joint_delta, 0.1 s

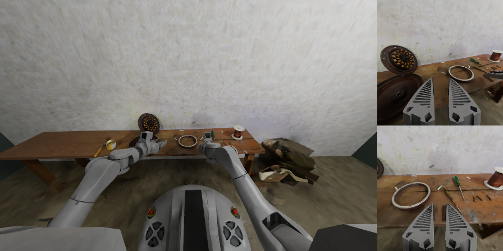R joints -63 -5 -21 -112 34 -58 -44, 499 -95 50, 81 -2 -59, -2 -100 1, 38. L joints 82 28 -4 -129 -30 48 -2, 464 212 124, 88 -26 -41, -29 -96 -1, 49. Base. Camera -125 22 594, 86 0 -50, 0 -100 -1

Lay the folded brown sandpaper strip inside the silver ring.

R477491509490498514498502 L500500500500500500500501 B500500500
